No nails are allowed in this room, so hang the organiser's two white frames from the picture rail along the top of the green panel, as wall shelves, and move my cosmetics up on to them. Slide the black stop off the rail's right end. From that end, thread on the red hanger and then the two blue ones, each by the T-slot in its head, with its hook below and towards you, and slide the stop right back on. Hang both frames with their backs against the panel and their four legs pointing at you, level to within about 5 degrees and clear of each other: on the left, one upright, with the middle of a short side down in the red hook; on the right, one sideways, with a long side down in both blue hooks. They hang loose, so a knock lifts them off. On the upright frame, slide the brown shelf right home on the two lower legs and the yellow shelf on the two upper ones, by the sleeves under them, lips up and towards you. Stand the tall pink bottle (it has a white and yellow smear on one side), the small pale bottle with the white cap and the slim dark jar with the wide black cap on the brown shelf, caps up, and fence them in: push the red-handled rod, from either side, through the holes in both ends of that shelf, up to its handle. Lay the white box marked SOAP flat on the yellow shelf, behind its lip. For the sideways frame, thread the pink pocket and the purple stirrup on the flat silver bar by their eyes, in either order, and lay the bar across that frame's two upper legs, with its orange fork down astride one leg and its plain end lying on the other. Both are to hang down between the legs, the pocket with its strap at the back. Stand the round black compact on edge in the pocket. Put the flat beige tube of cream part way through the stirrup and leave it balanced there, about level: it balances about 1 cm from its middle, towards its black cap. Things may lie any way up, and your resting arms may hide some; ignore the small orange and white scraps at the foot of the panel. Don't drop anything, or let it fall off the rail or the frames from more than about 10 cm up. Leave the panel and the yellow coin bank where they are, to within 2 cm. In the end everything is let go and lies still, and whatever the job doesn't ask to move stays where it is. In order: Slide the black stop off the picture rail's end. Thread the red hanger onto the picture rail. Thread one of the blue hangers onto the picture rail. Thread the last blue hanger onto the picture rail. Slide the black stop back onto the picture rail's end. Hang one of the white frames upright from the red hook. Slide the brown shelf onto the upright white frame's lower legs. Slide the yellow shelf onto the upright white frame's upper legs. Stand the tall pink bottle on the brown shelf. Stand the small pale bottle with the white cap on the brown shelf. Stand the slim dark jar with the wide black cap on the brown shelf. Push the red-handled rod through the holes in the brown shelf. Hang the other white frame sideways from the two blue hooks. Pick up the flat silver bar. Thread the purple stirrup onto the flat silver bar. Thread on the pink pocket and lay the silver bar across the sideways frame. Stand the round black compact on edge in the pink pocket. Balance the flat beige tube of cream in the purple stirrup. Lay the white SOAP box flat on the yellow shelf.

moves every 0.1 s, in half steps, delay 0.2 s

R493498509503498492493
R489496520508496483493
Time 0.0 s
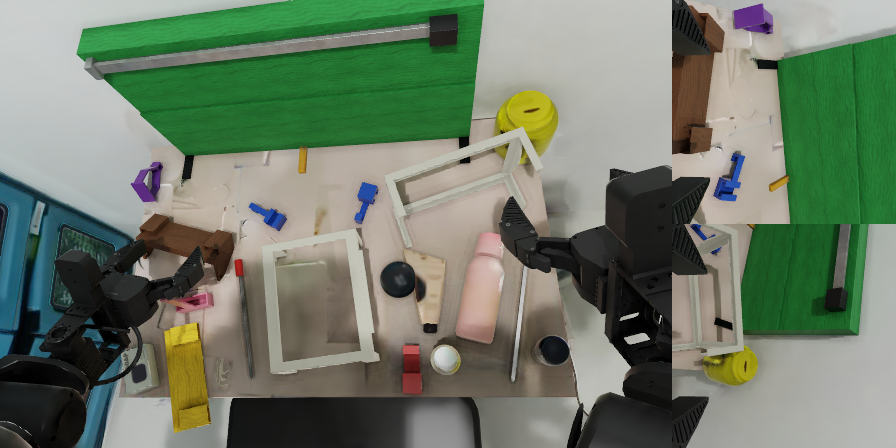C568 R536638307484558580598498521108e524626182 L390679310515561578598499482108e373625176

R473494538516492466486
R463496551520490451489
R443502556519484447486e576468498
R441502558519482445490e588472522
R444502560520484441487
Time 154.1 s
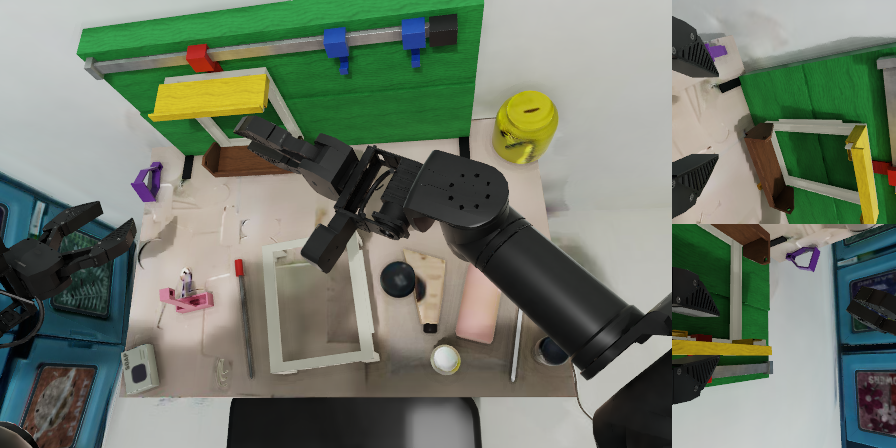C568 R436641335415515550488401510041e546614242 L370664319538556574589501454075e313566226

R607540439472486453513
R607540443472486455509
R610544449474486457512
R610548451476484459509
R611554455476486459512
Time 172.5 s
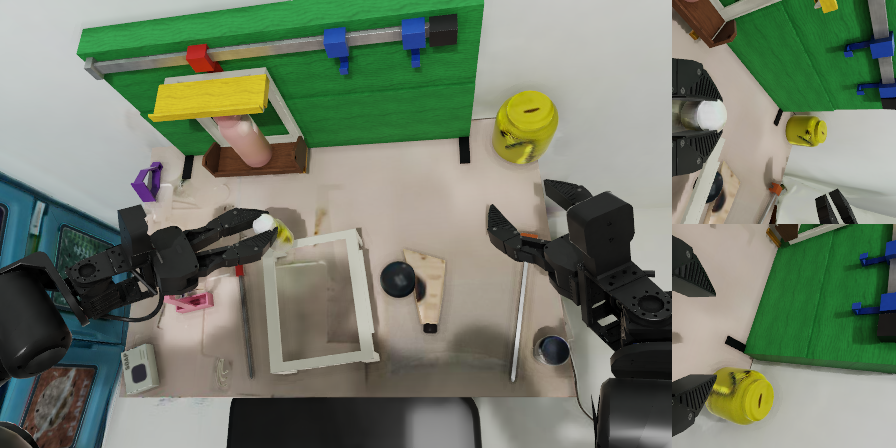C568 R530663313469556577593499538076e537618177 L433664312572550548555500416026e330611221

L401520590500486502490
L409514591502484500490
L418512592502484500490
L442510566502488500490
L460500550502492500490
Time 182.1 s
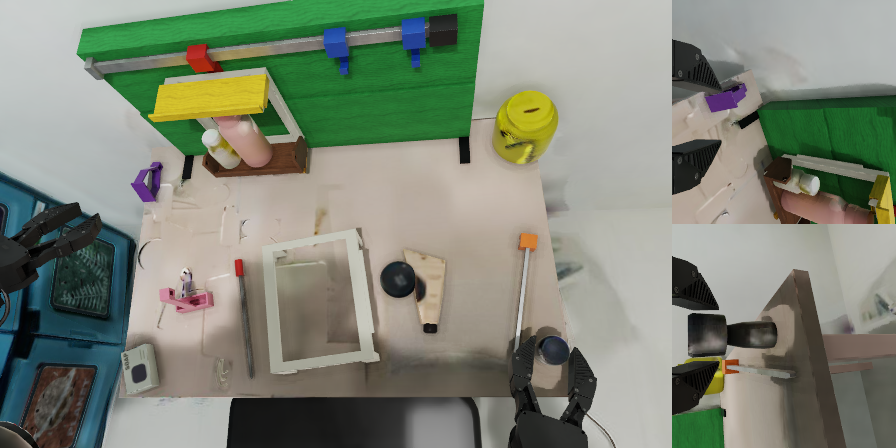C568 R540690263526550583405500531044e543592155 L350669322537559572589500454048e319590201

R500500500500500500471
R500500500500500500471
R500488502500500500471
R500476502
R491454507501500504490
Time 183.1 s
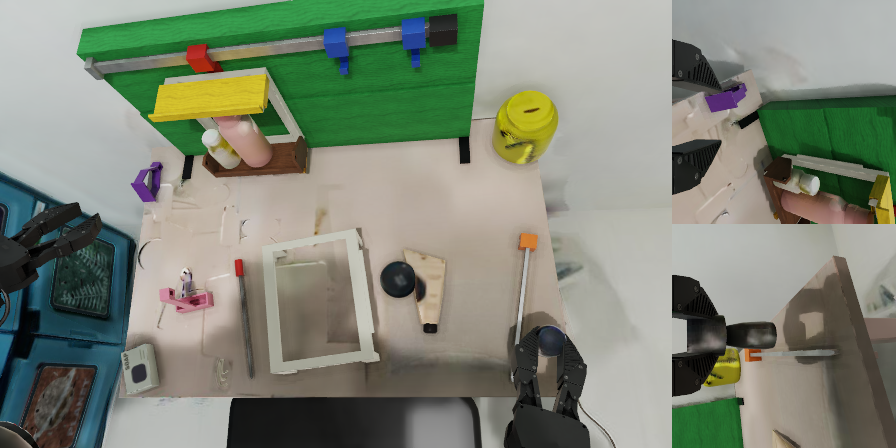C568 R535677267522552583404495529029e548584155 L350669322537559572589500454048e319590201

R400444564500484514490
R391450573504482514490
R387464578506482511490
R386472580505480509490
R386480582505478507490e499594581
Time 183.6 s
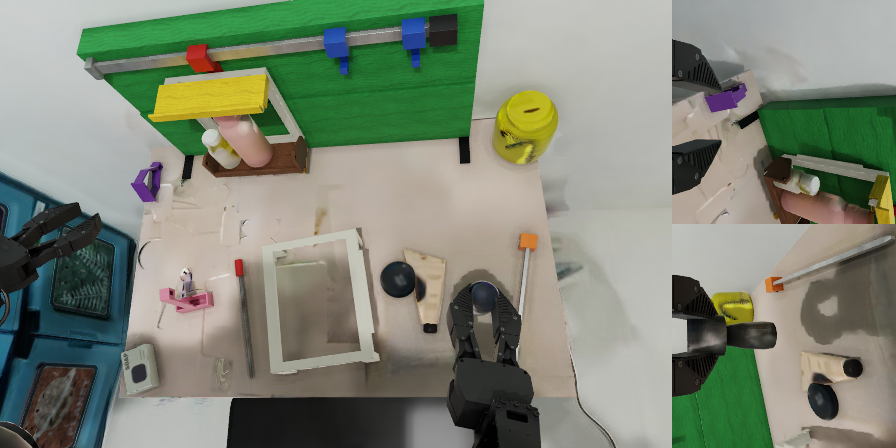C568 R511664281505555583403484516030e555588164 L350669322537559572589500454048e319590201

R386484582505478505490e488596588
R388492584506478503490
R388494586506478503490
R388500584506478501490
R388502586508476499490
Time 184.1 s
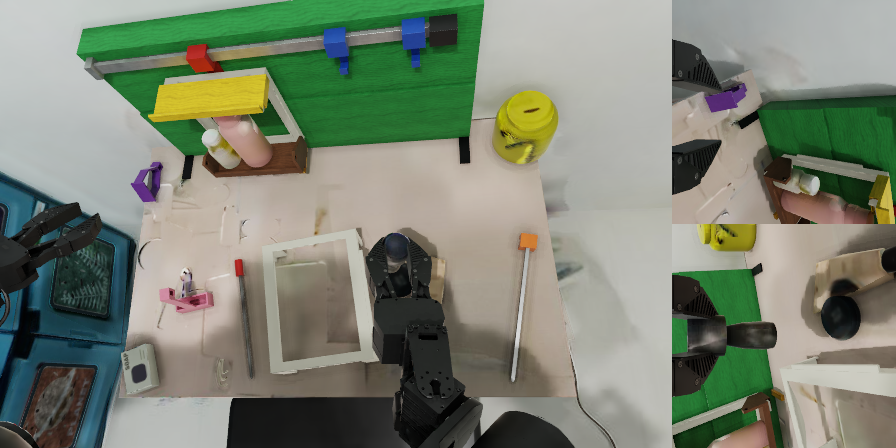C568 R483663299487554583402480497030e551610183 L350669322537559572589500454048e319590201

R390506585508474497490
R395506587507476495490
R397508589509474491490
R395510589511472488490e448520622
R405510587510474485490
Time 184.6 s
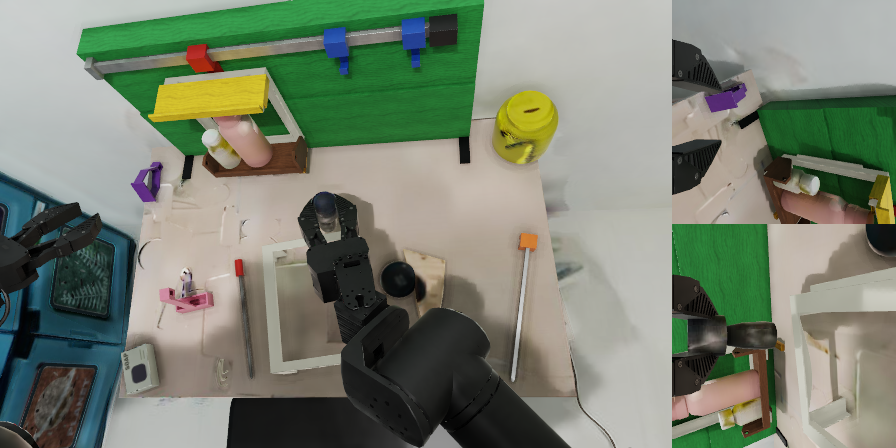C568 R456667319470551581404484475030e537626208 L350669322537559572589500454048e319590201

R409510585510474483490
R432504568508480487490
R456500548507486491490
R481500523503492496490
R493498507
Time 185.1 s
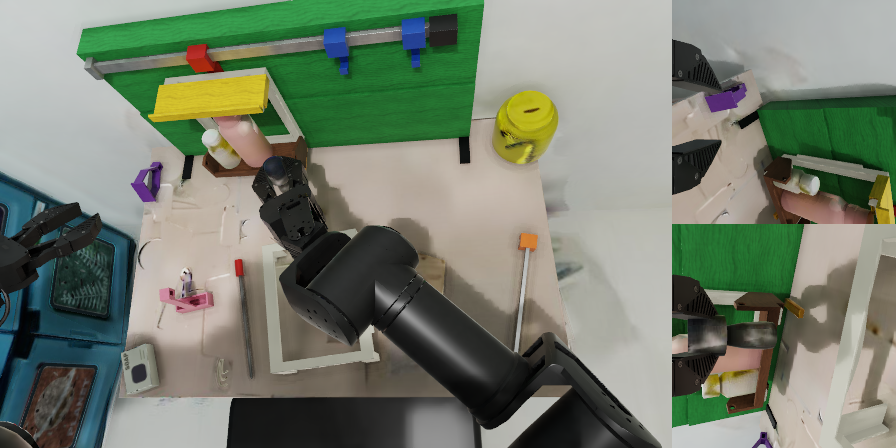C568 R435670337460550577411498455030e525629233 L350669322537559572589500454048e319590201

hold
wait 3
R501500508
R500500514500500498490
R500498530497500496490
R500498544
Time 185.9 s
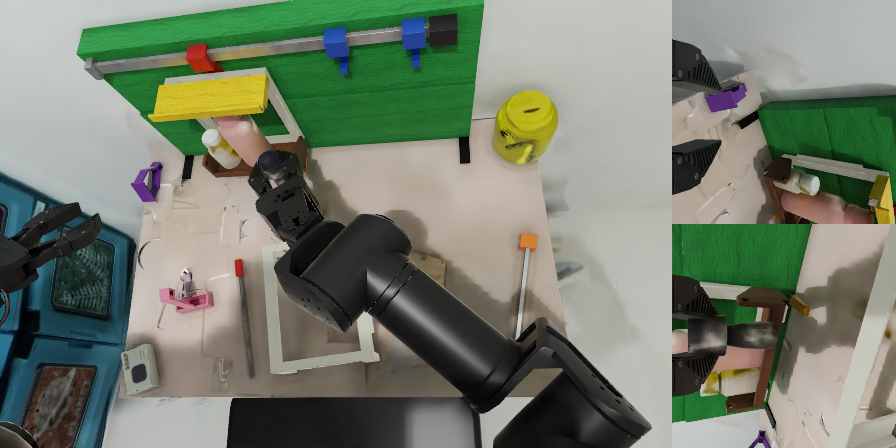C568 R433671340459550576412500452030e524628237 L350669322537559572589500454048e319590201

R503496552
R502498548
R501496536e497484535
R500498528e500484530
R503504526
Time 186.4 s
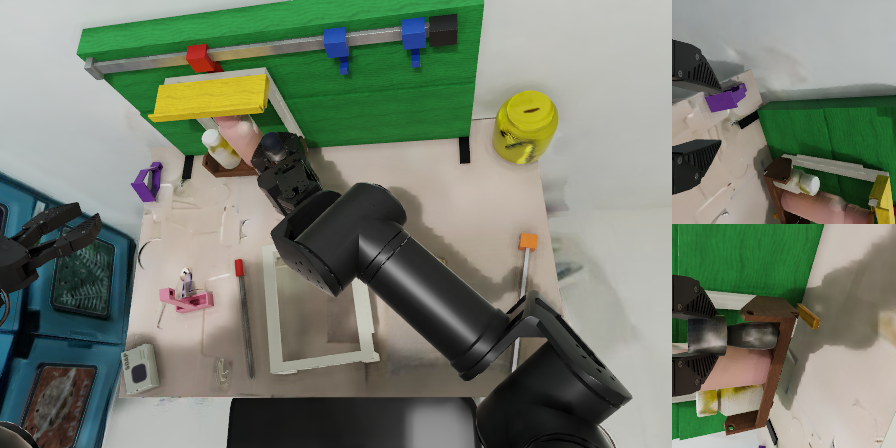C568 R433671350459551575412501452030e521626244 L350669322537559572589500454048e319590201

R501506522
R498500512
R499502506
R499508506
R499510506
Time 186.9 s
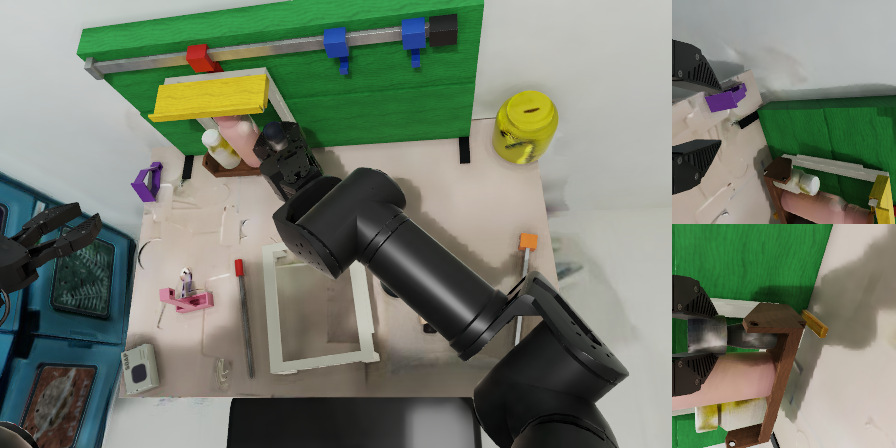C568 R434672355460551576412501452030e520623248 L350669322537559572589500454048e319590201

R499508504e504492512
R498508502e504492512
R502508502
R500506500
hold
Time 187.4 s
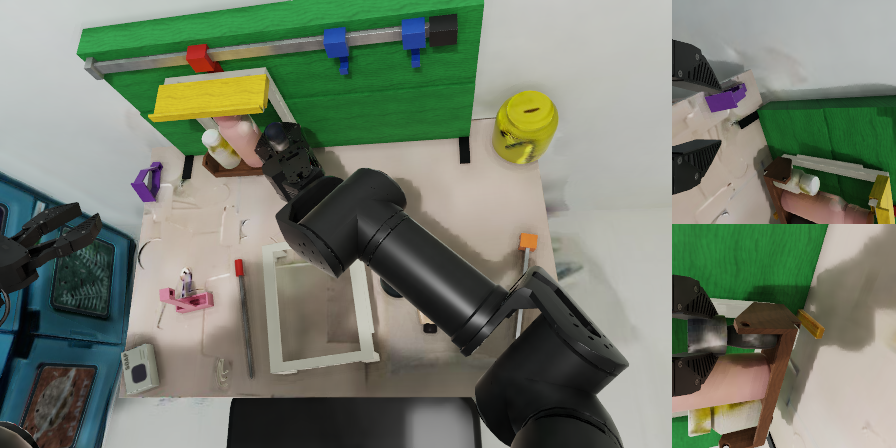C568 R434675355459551576412501452030e521623249 L350669322537559572589500454048e319590201

hold
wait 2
R500498500500500500522 L508504497501508504500
R500498500500500500522 L515508494501518510500
R503494494500500500520 L531518488502534518500
R507490489500500500509 L543524486503546526500
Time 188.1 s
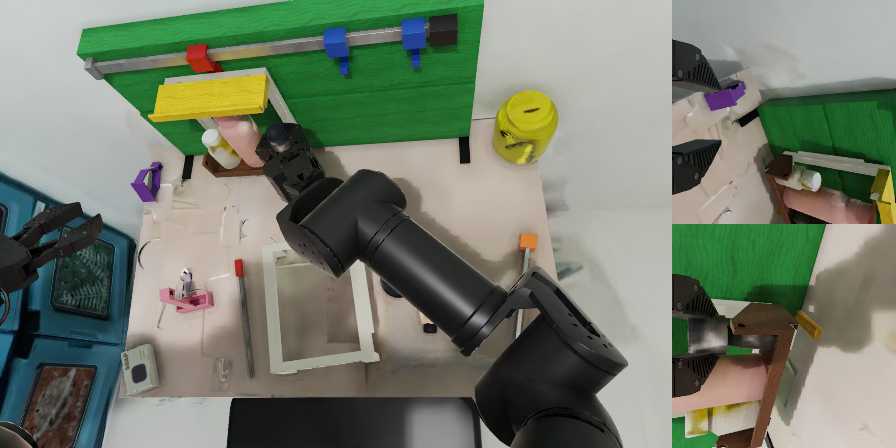C568 R434675355459551576412501452037e521623249 L351669322539559571587503450048e318590203

R515486476 L548528483504552530500
R520480465 L550528483504556530500
R527472464506508499500 L550530481502556530500
R534466467512516500500 L550528483504556532500
R540464470521532503495 L552526485506556531500
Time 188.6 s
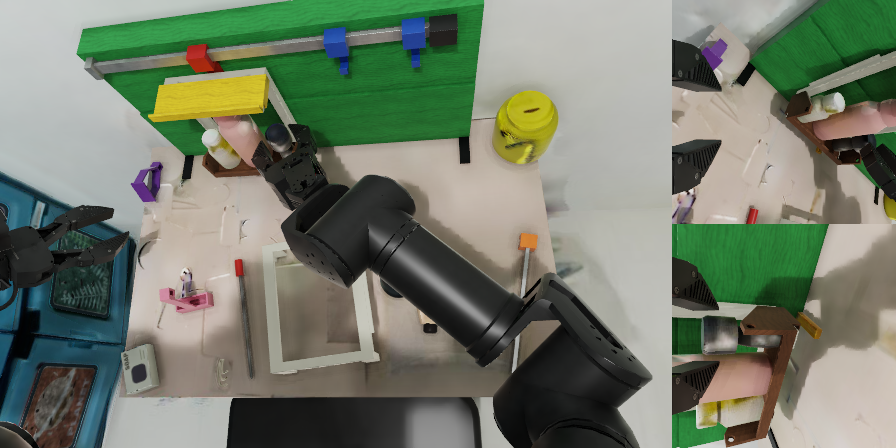C568 R437670351461550577411502454051e525623246 L363676317551568552552523418048e316586215

R549460477527544504495e497526436 L555522489506556529500
R541466474523546509494e480526442 L557520490504556530500
R539466479522546511500 L560518494506556527500
R528476482513534510500 L562518494506556527500
R518492487507524507500 L557522490506556529500
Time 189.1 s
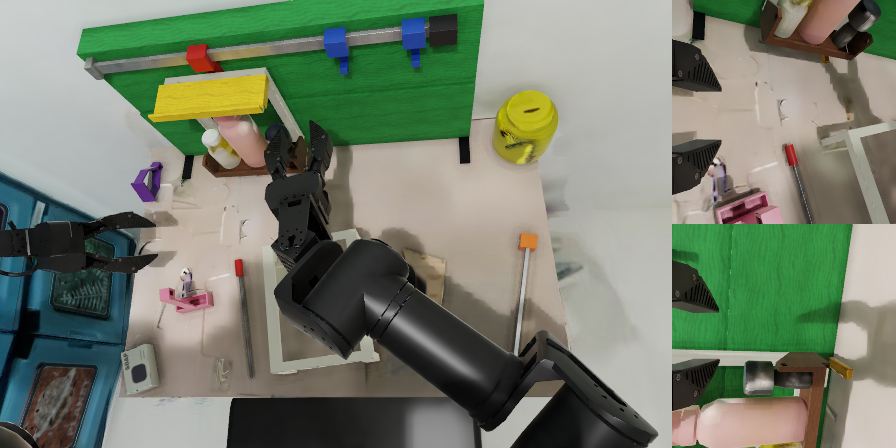C568 R451657347494528596400504493045e525629232 L377684311548584525488534407048e320594226

R512496496503512504500 L559520490506556527500
R501504496 L559520488506556527500
R504502499e510496511 L557522490506556529500
Re512494513 L559522488504558530500
L561522488504558530500
